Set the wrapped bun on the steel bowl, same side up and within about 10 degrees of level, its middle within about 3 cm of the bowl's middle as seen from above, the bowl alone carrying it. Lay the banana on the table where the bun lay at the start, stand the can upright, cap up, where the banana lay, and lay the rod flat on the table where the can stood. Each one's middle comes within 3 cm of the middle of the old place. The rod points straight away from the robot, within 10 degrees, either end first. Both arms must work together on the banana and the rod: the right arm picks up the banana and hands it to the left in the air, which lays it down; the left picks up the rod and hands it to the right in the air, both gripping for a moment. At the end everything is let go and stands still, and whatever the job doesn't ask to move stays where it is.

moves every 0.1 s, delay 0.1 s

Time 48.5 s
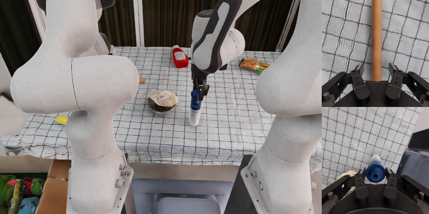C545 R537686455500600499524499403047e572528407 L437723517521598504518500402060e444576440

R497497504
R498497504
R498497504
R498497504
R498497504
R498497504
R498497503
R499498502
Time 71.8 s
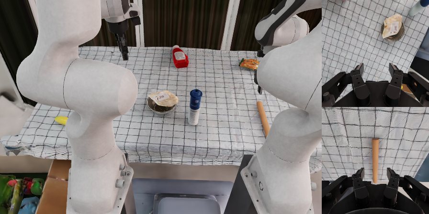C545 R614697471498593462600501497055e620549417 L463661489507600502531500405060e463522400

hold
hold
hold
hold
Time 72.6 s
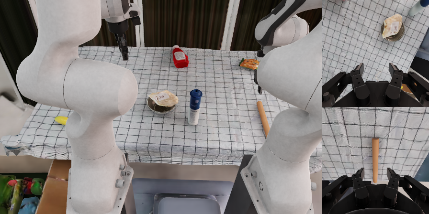C545 R614697470498593462600501497055e619548417 L463661489507600502531500405060e463522400

hold
hold
hold
hold
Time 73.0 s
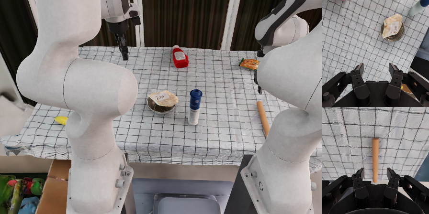C545 R614697470498593462600501497055e619548417 L463661489507600502531500405060e463522400

done
